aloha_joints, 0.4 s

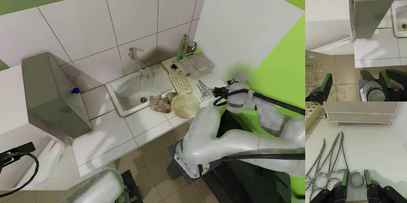R joints 35 -68 -120 -140 0 172 -101, 278 -702 14, 82 -1 -57, -1 -100 0, 34. L joints 8 -84 15 -150 8 96 17, 203 360 487, 50 0 -86, 0 -100 0, 91. Camera -81 39 961, 45 -25 -86, -48 -88 0
[0.142, -1.466, 0.259, -2.610, 0.143, 1.671, 0.294, 1.00, 0.603, -1.186, -2.099, -2.437, 0.001, 3.011, -1.770, 0.37]

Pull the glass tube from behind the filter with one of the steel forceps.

[0.142, -1.466, 0.259, -2.610, 0.143, 1.671, 0.294, 1.00, 0.637, -1.167, -2.108, -2.334, -0.038, 2.799, -1.802, 0.37]
